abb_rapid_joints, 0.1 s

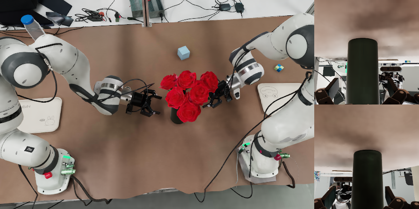R joints 8 15 2 -154 80 111 11, 264 -246 106, -27 89 -37, -95 -30 -3, 88. L joints -20 29 -32 -133 -118 135 -12, 245 -34 110, -18 -92 -35, 98 -19 1, 88. Camera -224 12 1085, 44 -2 -90, -7 -100 -1
T_ROB_R: MoveAbsJ [8.3,14.6,2.2,-153.9,79.6,110.9,10.7], vmax, fine, tool0;
T_ROB_R: g_MoveTo 88.5;
T_ROB_L: MoveAbsJ [-20.4,29.4,-32.4,-132.6,-118.2,135.1,-11.6], vmax, fine, tool0;
T_ROB_L: g_MoveTo 88.3;

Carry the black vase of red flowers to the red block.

T_ROB_R: MoveAbsJ [6.6,11.7,0.7,-155.5,76.2,107.8,13.1], vmax, fine, tool0;
T_ROB_R: g_MoveTo 88.8;
T_ROB_L: MoveAbsJ [-17.8,26.1,-32.5,-135.9,-114.9,132.2,-14.1], vmax, fine, tool0;
T_ROB_L: g_MoveTo 88.8;
